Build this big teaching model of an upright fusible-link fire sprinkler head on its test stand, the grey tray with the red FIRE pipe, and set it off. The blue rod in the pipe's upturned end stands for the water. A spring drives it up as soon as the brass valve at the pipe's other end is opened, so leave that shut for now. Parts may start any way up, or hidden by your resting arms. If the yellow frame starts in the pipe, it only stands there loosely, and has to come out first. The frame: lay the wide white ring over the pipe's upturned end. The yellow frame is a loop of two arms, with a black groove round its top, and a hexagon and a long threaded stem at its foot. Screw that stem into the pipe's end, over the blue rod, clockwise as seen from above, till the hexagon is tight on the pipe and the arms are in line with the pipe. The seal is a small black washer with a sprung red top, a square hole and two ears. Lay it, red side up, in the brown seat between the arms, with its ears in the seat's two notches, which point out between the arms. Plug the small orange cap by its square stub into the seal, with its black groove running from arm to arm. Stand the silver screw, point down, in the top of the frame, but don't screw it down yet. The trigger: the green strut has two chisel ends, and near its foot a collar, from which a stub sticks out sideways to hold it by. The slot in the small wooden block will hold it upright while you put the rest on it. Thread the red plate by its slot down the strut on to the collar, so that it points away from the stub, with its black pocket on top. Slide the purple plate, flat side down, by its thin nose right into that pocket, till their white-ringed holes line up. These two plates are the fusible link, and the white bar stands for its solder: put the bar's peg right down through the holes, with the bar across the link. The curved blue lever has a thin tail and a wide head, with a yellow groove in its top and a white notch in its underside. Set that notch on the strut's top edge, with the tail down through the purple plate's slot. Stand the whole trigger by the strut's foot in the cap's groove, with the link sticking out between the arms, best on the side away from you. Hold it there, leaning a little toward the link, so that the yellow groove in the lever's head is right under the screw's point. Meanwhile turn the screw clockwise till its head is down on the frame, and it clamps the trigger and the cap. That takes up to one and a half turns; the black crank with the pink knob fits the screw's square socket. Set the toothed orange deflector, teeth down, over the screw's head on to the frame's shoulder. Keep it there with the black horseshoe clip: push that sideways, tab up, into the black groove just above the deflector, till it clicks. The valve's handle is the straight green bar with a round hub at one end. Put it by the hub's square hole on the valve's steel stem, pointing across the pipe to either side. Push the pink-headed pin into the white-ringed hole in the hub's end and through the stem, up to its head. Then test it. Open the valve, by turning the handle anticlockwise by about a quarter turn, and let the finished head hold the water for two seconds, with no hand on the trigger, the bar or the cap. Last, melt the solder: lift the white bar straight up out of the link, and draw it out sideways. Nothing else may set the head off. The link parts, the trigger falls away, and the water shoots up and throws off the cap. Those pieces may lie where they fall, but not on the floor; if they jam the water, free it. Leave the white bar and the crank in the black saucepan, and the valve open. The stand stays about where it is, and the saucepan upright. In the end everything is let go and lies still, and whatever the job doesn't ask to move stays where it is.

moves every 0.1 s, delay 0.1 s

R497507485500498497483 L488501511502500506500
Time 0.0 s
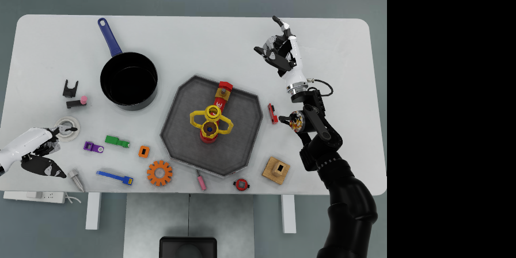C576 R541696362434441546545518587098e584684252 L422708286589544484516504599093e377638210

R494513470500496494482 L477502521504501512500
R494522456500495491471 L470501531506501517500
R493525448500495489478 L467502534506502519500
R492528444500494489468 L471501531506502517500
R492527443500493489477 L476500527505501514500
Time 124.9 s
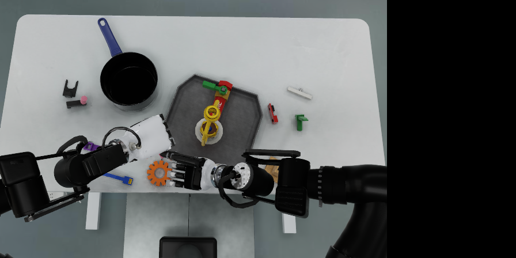C576 R477707285419498559502600506013e579646260 L475704288508599486588500547019e395631244

L499474506
L500489503
L501497500
L501498500
hold
L501498500
L501498500
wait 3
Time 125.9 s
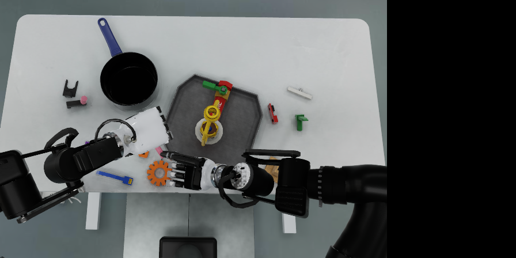C576 R477707285419498559502600506013e580645259 L474696290508599488588499547019e393629240

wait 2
R515498497504501498493 L486503503498495498500
R530495494508501497493 L472507507496490495500
R547494496514501495493 L454511510493485493500
R557494499518502494493 L444512512492482492500
R562496503519502492493 L439512515492479491500
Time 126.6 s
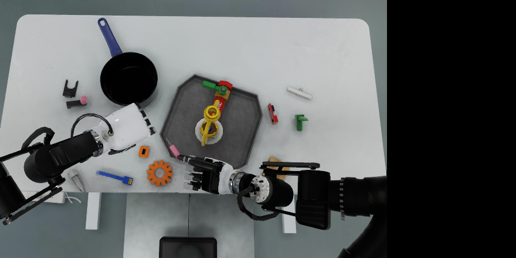C576 R491706283419493558507597522013e589643254 L462698292518597483581495559019e387631234

R562498507520501490493 L439513514492479490500
R560502513520500488493 L439513513491479490500
R558506515520499486493 L438514513491479491500
R552511521519497485493 L438514513492479491500
R548515526518496484493 L439514512492480491500
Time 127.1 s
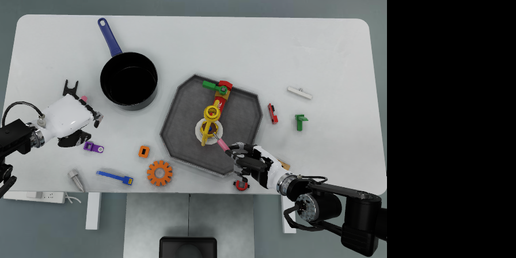C576 R522708290414489549525576560013e604640238 L430704299543588481551493586019e379636220

R541519531516495482493 L442514511492481492500
R536523534515494481493 L445514511492482492500
R527527538513492480493 L455512508493485494500
R523532541511491479493 L463511506495488496500
R515533543510490480493 L474509504496491496500
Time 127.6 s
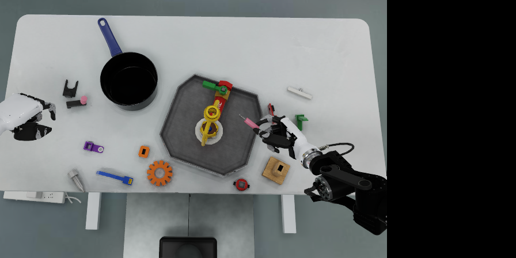C576 R538719307408505538536548580013e602641241 L407707304559580487526497597019e378638218

R511535545508490480493 L477509503496493497500
R503532539506491482493 L488507501497497499500
R499529534504492485493 L495505499
R494525525502494490493 L500504498
R491521519501496493493 L499503498
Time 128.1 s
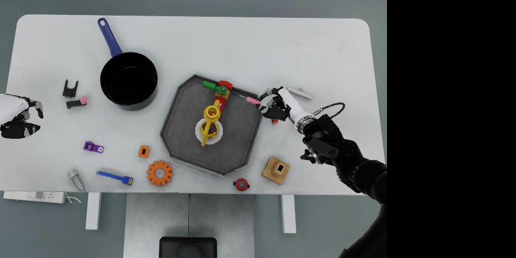C576 R542734329408530526534524591013e588650256 L400709305563577489518499598019e378639219

R485521511500497497493 L499503498
R481521508 L499503498
R487514502 L499503498
R494506500 L499503498
L500503499
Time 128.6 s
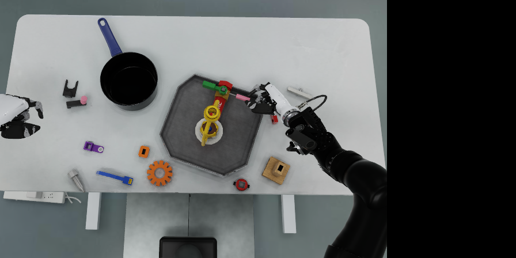C576 R536742333408533524532523592013e581656260 L400709305563577489518500598019e378639219

hold
hold
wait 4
R499499502500499499493
R498499505499498498493
R496499504499498498493
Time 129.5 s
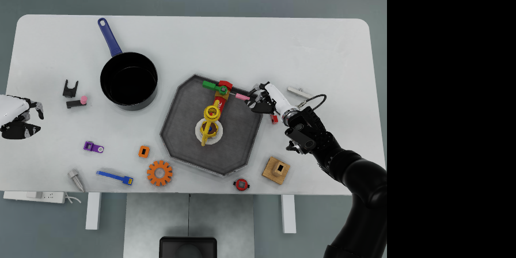C576 R536742333409533523532523592013e580657261 L400710305563577488518500598019e378639219

R494499503
R493500502
R493499503
R493499503
R493500503
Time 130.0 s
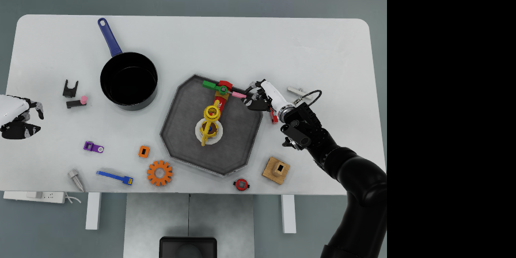C576 R533742335409534522531523592013e578657262 L400710305563577488518500598019e378639219

R493500503
R493500502
R493500502
R493500503
R496500502
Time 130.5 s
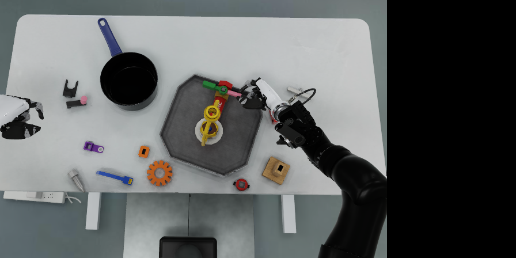C576 R529742336409534522531523592013e576657263 L400710305563577488518500598019e378639219

hold
R500500500
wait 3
R500500500500500500516
R500500500500500500516
R500500500500500500512
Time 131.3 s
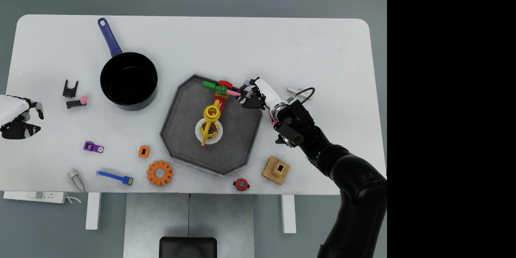C576 R529742336409535522531523592018e575657263 L400710305563577488518500598019e378639219

hold
hold
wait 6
R500491500
R500482500
R502475498502499498500
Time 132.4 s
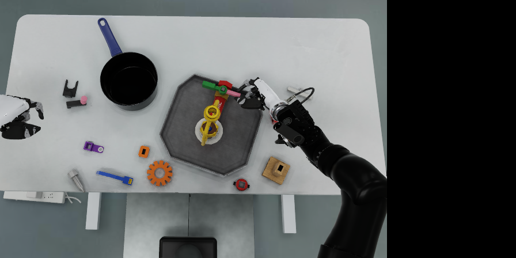C576 R529740336409534521530523592019e576656263 L400710305563577488518500598019e378639219

R503474494503497497500
R503482482505491493507
R504489472508486489507
R503495464510484487512
R502496462511483486511
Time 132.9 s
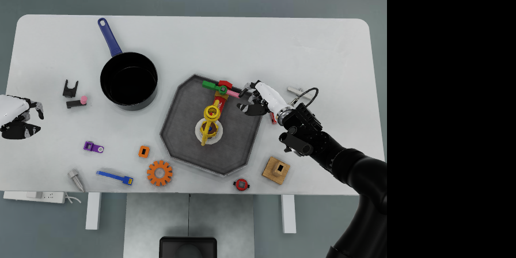C576 R530732326411544511517511598025e579645260 L400710305563577488518500598019e378639219

R502499460510482486514
R502500460510482486510
R502503460510482486513e503490495
R501505460510481486511e501493497
R503509460510482486511
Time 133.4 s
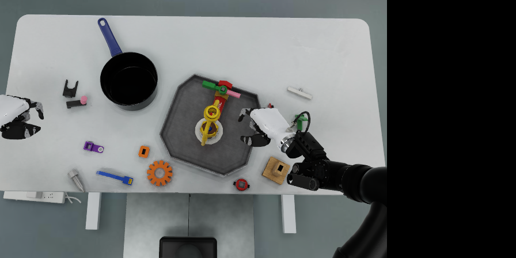C576 R531733306424565493483490598042e582639257 L400710305563577488518500598020e378639219

R502512460510482486508
R505514459512483486505e543526477
R506518455512482485500e534525480
R505520455512481485500e522522487
R504521456511482486500e511520495
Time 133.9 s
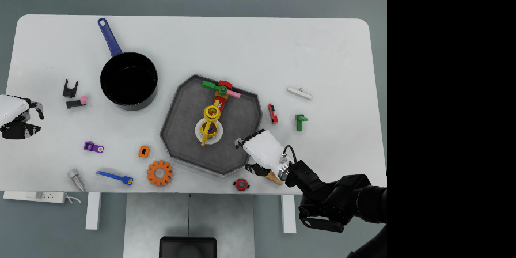C576 R532740285448585486445480581049e593646252 L400710305563577488518500598020e378639219

R503520463508486489500
R503518471505490491500
R501514479504492493500e508516494
R501513482502493494500e512517490
R504508491501498497500
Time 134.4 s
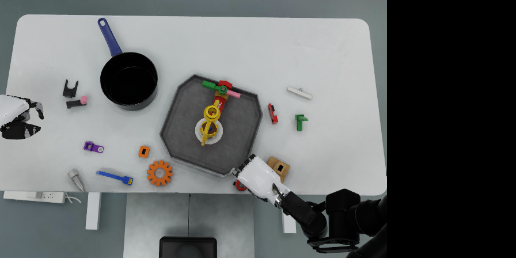C576 R533748271465593488426480565049e596653250 L400710305563577488518500598020e378639219

R502503497
hold
hold
hold
R501508500
R501516500
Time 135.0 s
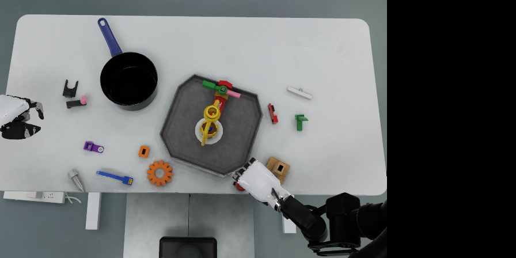C576 R534750271466593489426481565049e598656249 L400710305563577488518500598020e378639219

R501518499e506520494
R500515498e509519490
R504513498
R502510499
R499505500e505507494
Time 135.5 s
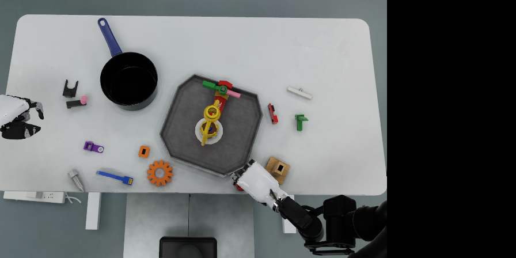C576 R534757271466593489427481565049e599663247 L400710305563577488518500598020e378639219

R499501500e505505493
R503501499
R502501500
hold
R501500500500500500460
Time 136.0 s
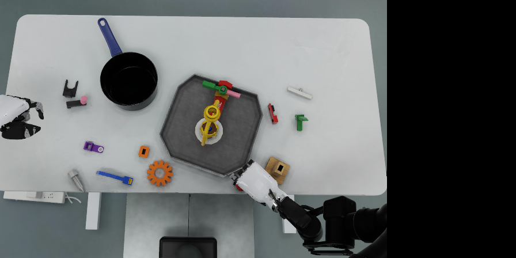C576 R533757271465593489426480565049e600664246 L400710305563577488518500598020e378639219

R501500500500500500460
R501500500500500500473
R501501500500500500491
hold
hold
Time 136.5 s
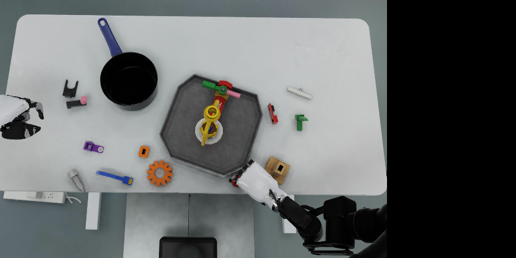C576 R533757271465593489426480565000e600664246 L400710305563577488518500598020e378639219

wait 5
R500500499500500500540
R500500499500500500540
R500500500499500500537
R500500500499500500519
R500499501500500500509
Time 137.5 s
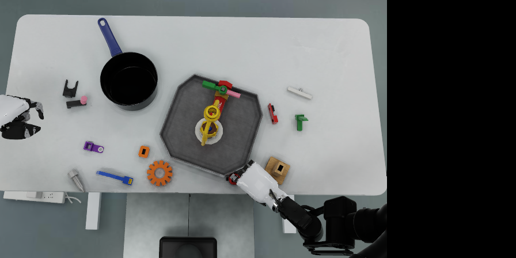C576 R534757270465593488426481565045e601663246 L400710305563577488518500598020e378639219

hold
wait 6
R501479499
R503459499500501501500
R515462495501504505500e527475461
R527475488501506507500e529484450
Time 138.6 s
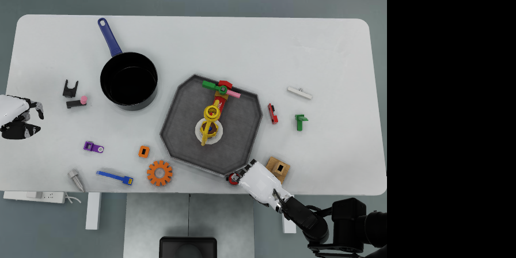C576 R534747269463592488427479565049e604657241 L400710305563577488518500598020e378639219

R539483480499506504500
R539481479500504501500
R534482484502502497500
R529484488502499495500
R523487491501497495500
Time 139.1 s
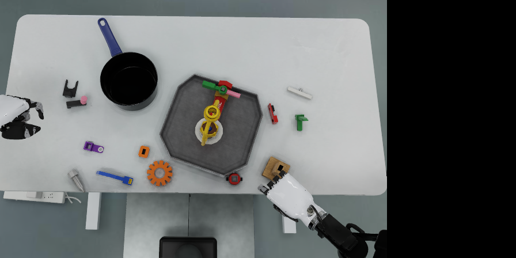C576 R550738260460591489430477568049e615647218 L400710305563577488518500598020e378639219

R520489493500497495500
R511493497500499497500
R504496502
hold
hold
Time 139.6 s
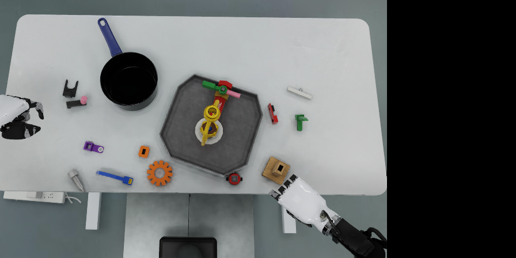C576 R556734258465593488427481565049e615642205 L400710305563577488518500598020e378639219

hold
R510494512498504502500
R520488524495508505500
R531482537494512506500
R535479543493514507500
R537477546493515507500
R537477547492515507500
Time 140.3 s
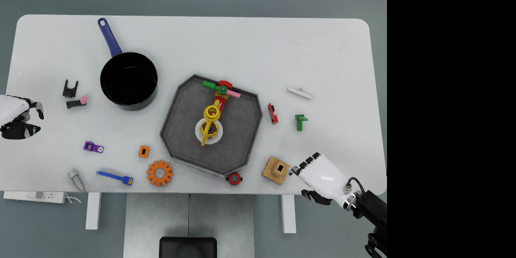C576 R570726275451585484446485583049e615642205 L400710305563577488518500598020e378639219

R536478546492515507500
R535478546493514507500
R534479544493513507500
R532480542493513507500
R525484535494511505500
